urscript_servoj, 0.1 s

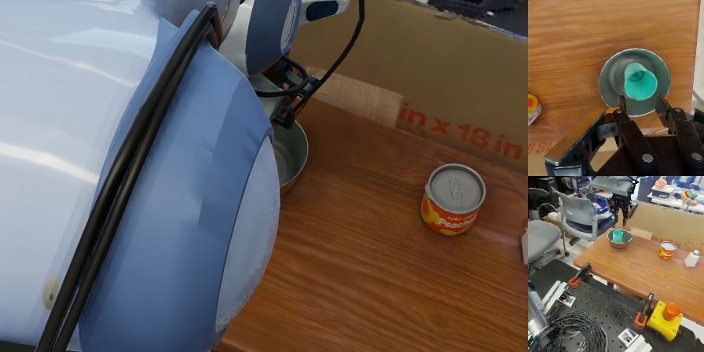R joints 10 23 4 -120 -5 144 18, 571 138 125, 2 -2 -100, 1 100 -2, 40. Camera 107 -126 900, 44 24 -86, 48 -88 0
servoj([0.1660, 0.4015, 0.0765, -2.0984, -0.0894, 2.5087, 0.3189])
rq_move(139)

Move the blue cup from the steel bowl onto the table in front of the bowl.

servoj([0.1638, 0.4353, 0.0803, -2.0998, -0.0855, 2.5374, 0.3110])
rq_move(41)
